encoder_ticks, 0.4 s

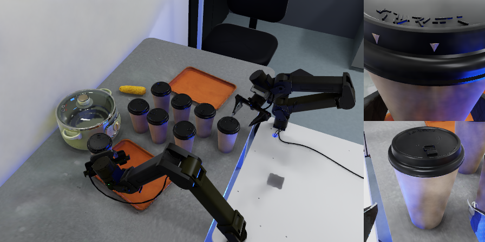R joints 8 26 15 -30 -55 -34, 143 -146 120, 31 87 -38, 93 -36 -5, 87. L joints 8 124 76 27 42 15, 566 243 96, 74 -60 -29, -63 -78 1, 72. Camera -51 839 1111, 30 -63 -72, -90 -43 0
2136,2339,2217,1705,1421,1658,87,2134,3459,2907,2359,2528,2221,72

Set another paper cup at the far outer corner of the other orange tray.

2138,2311,2179,1769,1416,1668,88,2133,3476,2892,2351,2486,2230,31
